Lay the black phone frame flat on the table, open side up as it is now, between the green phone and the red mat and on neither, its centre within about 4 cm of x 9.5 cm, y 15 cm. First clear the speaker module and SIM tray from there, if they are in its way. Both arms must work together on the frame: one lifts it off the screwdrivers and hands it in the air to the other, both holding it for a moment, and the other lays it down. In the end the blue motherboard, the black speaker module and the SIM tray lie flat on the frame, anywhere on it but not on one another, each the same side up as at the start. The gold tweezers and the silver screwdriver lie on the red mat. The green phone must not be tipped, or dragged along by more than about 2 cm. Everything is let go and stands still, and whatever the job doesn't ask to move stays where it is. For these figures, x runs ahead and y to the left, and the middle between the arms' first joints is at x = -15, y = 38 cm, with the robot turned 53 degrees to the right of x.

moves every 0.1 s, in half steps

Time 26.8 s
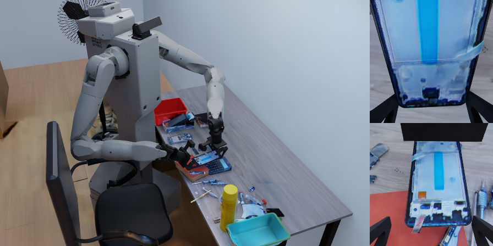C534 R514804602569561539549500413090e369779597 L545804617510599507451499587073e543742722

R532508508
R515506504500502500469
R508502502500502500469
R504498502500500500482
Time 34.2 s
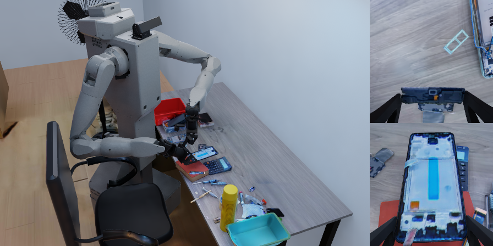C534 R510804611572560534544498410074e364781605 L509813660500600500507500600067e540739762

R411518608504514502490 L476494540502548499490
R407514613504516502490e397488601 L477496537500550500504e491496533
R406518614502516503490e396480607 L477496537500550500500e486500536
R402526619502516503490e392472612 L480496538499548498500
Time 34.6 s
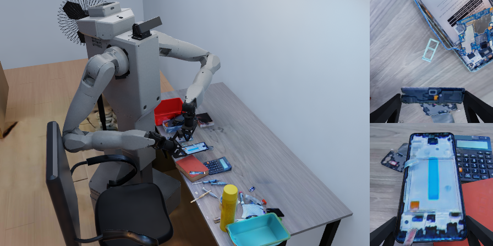C534 R498806626575560528536498407074e349779620 L505812666502600500542499591067e539738767

R409544612504514502490e401468603 L466504547503550501500
R415560603504510502490e411464594 L470500542501550502490
R433568579504508502490e434470571 L479496536500548500490e481504537
R450568558502504503490e456478549 L482494534500546500504e476508540
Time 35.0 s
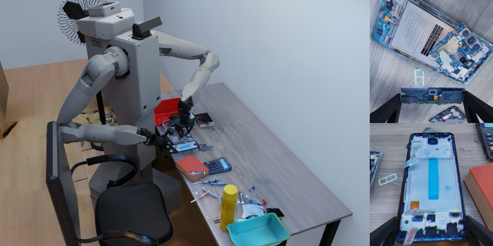C534 R485816643576560525531500405074e336775633 L500812673502600500571499571067e538736772

R475554527 L485500524500528500500
R494538502 L480508523505508504500
R502518492 L494502506501498502490
R502506496 Le492506506
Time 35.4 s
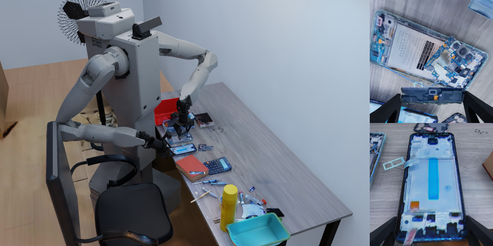C534 R482823645575561525531501405074e334774636 L497813677501600502576499565067e535737776

R503500498 L502498499499500498504e493506504
R503500498
L493504507
L500498500500500500490
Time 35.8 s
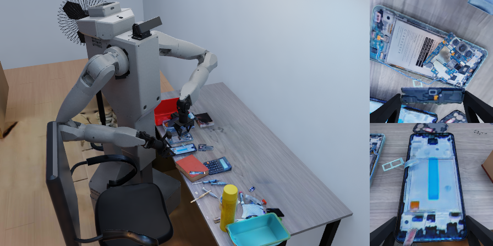C534 R483823645575561525531501405074e334774636 L498813677501600501576498565067e535738776

L501498497
L502498499500500500504
hold
hold
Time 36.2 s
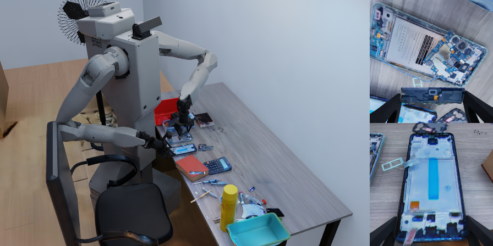C534 R483823645575561524530501405074e334774636 L498813677502600501576498565067e535738776

R501504494 L499500498500500500490
R502508489
R503514491 L500500500500500500504
R501520494
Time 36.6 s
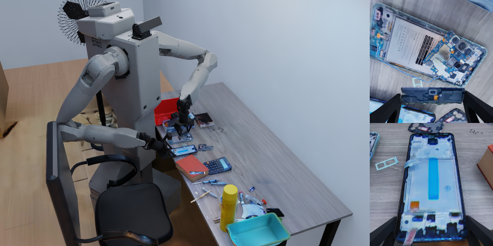C534 R484824643576561524530499405074e335774635 L498813677502600501576498565067e535738776

R498520501
R498516504 L500500500500500500490
R498508504501498502514
R499504503501498502513 L500500500500500500504
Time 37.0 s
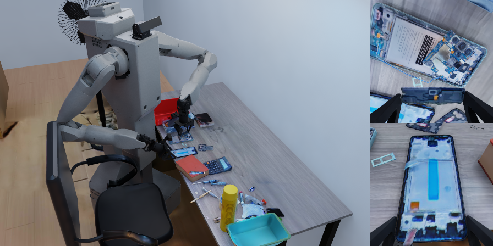C534 R484826643576560524530499405080e335775635 L498813677502600501576498565067e535738776

R498504501501500502511
R497506502
R495506503 L500500500500500500490
R493506504
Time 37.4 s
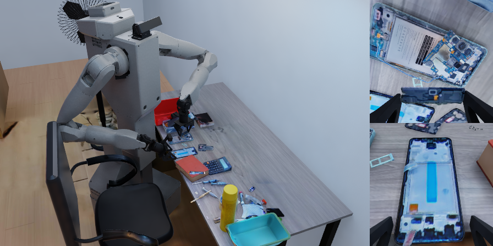C534 R484826642576560524530499405085e335775635 L498813677502600501576498565067e535738776

R490490500 L500500500500500500504
R486472497
R471444496
R456426489
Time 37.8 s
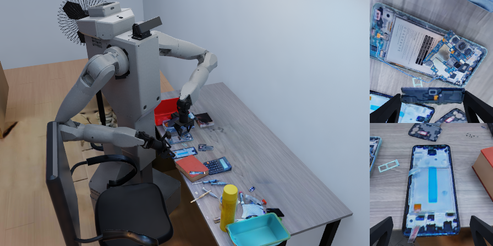C534 R482818642576560524530500405085e333773635 L498813677502600501576498565067e535738776

R466452492 L500500500500500500490
R482488502
R492508506 L500500500500500500504
R498504504
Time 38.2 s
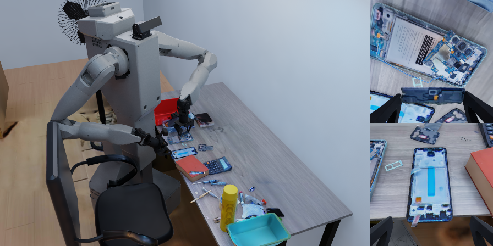C534 R478814640576560523530499405085e329770633 L498813677502600501576498565067e535738776

hold
L500500500500500500490
hold
L500500500500500500504
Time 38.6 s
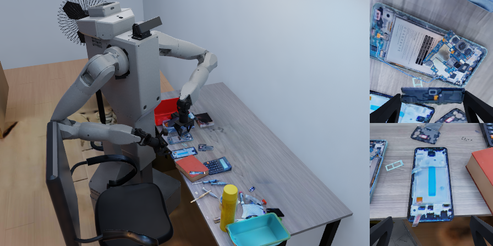C534 R478815641576561524530499405085e329770633 L498813677502600501576498565067e535738776

hold
R507476486498498501500
R514452471498498504500 L500500500500500500490
R537442437494494509493
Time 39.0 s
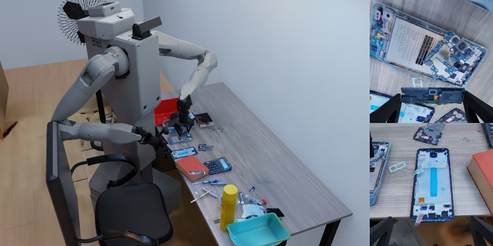C534 R479811640573563526532502405084e331771630 L498813677502600501576498565067e535738775

R555450400489494512493 L500500500500500500504
R567472378486492515488 L493500464500510500500e498528468
R572484367487492516493e602524376 L486500430500520500500e503544430
R572492364486490519488e606512368 L471502382497530502490
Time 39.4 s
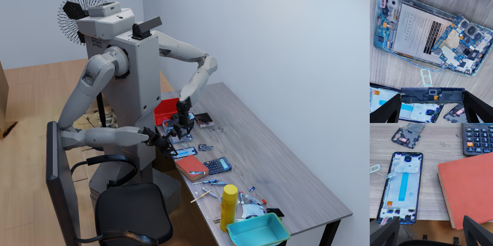C534 R487807624566571526537500407068e343775615 L496813669502600501581498558067e535743768

R577494354486490522492e615502360 L463502363498536504490
R581492344486490522488e621490351 L476512357497536499504e514540346
R586490338485490524493e628478346 L477526351499536498500e508534340
R589490329483490526489e633466343 L482542380499528498500e499530370
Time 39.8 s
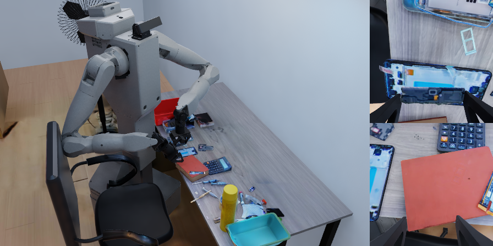C534 R496808609558577526542500409052e356776599 L492816649501600501591499542067e537750747

R593488316482490527493e641454340 L482554409500522500490e492528402
R597486307483490528489e646442341 L491548448499512498490e489520445
R600484298481490530493e653432344 L498534482499504498504
R605484284480488531489e662422347 L505524504
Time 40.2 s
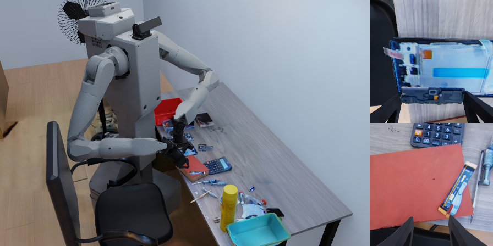C534 R504809596549583526546500411037e369772586 L490823639501600500594499534067e536753736

R609482275479488533493e670414352 L504520502
R609496272479488533491e673414366 L506512501
R610510269479488533495e676416381 L504506499499500498490
R598524287481490530500e663428405
